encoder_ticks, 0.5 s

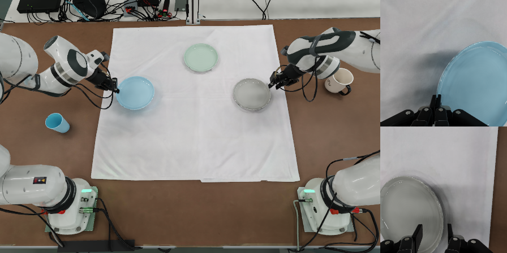R joints 5 14 6 -134 37 147 -22, 498 -377 71, 0 36 -93, 3 -93 -36, 41. L joints 2 15 -12 -137 -38 148 27, 484 386 68, -1 -39 -92, -7 -92 39, 3. Camera -93 11 1018, 38 2 -93, 0 -100 -2
2103,2213,2113,520,2467,3716,1799,41,2065,2214,1907,489,1615,3733,2357,3

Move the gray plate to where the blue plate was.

2142,2260,2108,513,2409,3786,1871,40,2065,2214,1907,489,1617,3732,2356,0
